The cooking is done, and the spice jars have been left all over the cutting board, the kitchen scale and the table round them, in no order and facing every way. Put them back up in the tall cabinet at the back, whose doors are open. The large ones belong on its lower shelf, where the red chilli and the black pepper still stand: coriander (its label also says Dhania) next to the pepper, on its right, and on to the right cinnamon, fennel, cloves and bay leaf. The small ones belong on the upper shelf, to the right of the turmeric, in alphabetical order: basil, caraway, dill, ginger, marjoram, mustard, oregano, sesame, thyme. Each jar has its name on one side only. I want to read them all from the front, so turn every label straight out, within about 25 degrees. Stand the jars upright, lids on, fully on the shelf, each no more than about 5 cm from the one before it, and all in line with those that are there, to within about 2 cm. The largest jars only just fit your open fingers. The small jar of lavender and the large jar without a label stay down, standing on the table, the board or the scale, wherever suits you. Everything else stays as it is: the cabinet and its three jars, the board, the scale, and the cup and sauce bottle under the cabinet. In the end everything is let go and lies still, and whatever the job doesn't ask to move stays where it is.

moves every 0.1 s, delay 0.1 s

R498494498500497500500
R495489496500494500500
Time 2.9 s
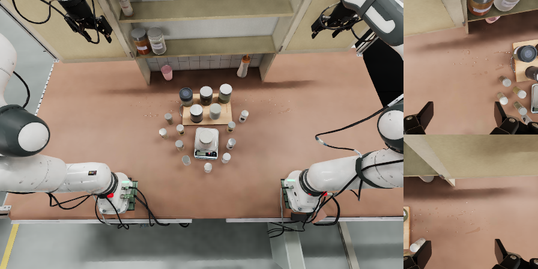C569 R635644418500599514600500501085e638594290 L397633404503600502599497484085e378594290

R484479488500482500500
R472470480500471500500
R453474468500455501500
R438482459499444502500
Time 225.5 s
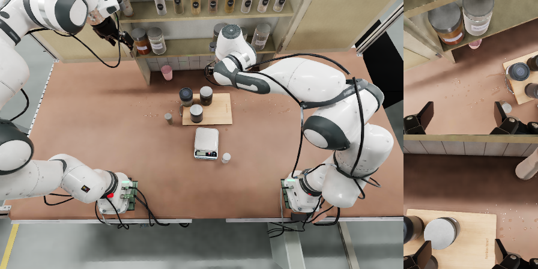C569 R524703413497598522600501509084e597613306 L414647413509597524594500465084e374592282

R453557480480495497500
R467543486488495498500
R479528489492496499500
R489509492495496500500
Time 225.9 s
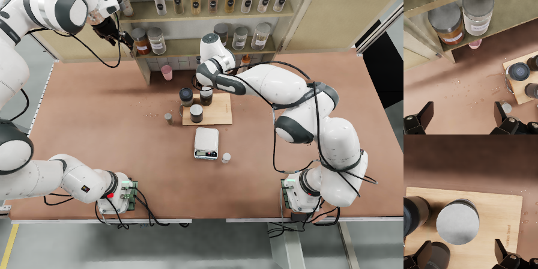C569 R511722408501600504599499510084e586629316 L414647413509597524594500465084e374592282

R496496492496497501500
R499490492496497501500
R500490491496497501500
R501491491496497501500
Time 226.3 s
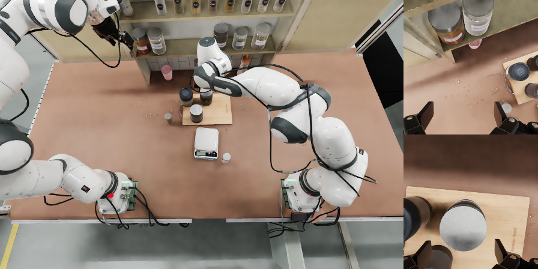C569 R509725409501600504599499511084e585633317 L414647413509597524594500465084e374592282

R501492490496497501500
R501493491496497501500
R501494493497498501500
R501496496
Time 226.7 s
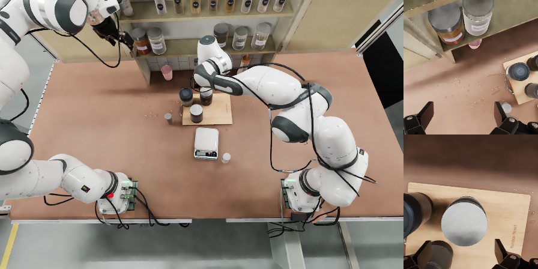C569 R508723407500600501599500513084e585632318 L414647413509597524594500465084e374592282

R501498498
hold
R501502499
R501503499
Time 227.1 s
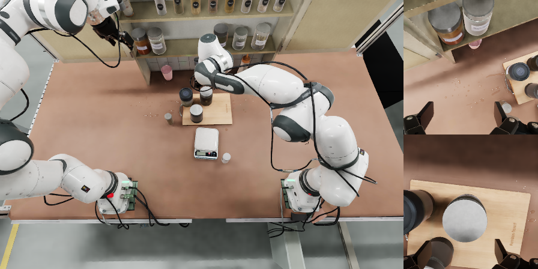C569 R509722406500600500599500514084e586631318 L414647413509597524594500465084e374592282

R501502500
R501502500
R501502500
R501502500
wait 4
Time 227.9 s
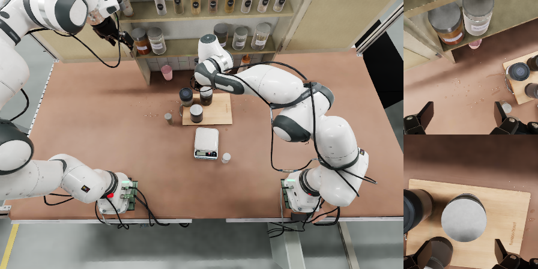C569 R509723406500600499599500514084e586632318 L414647413509597524594500465084e374592282

hold
R500508502
R500517504
R499530504
R497541505
R495542510
R493539515
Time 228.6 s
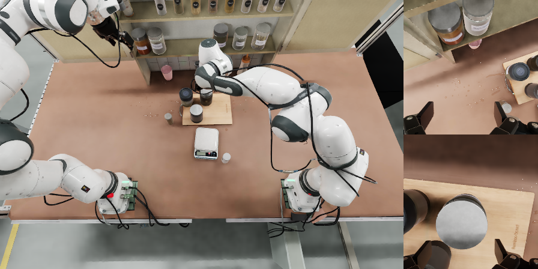C569 R509730406500600499599500513084e585634319 L414647413509597524594500465084e374592282

R492526519
R490515524
R490506524
R491502521
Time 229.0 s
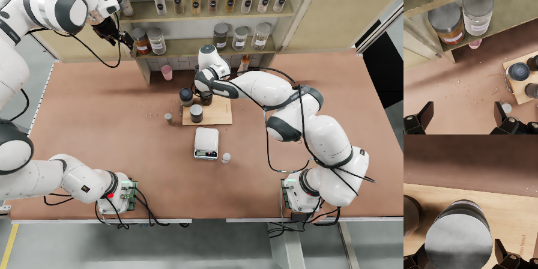C569 R509738409501600500599500513084e583639321 L414647413509597524594500465084e374592282

R493501514
R493501509
R494501505500499500470
R494502503499499500471
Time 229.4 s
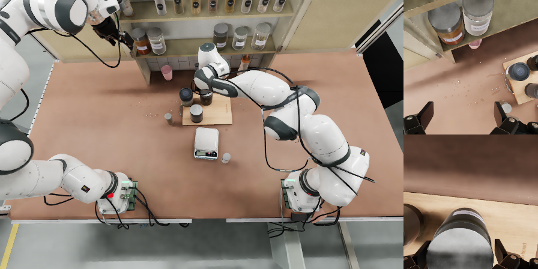C569 R508739413500600500599500513084e583643323 L414647413509597524594500465084e374592282

R495501503499499500471
R500500500500500500476
R500500500500500500476
R500500500500500500476
hold
R500493500
R500487500
R500470500500504500490
R500453500500507500490
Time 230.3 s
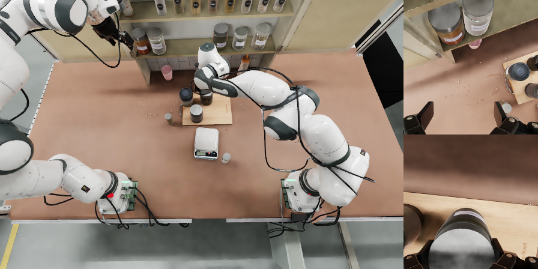C569 R508738413500600500599500513079e583643323 L414647413509597524594500465084e374592282

R501452499500529500490
R501458500500550500490
R501471500500564499490
R501482500500570498490
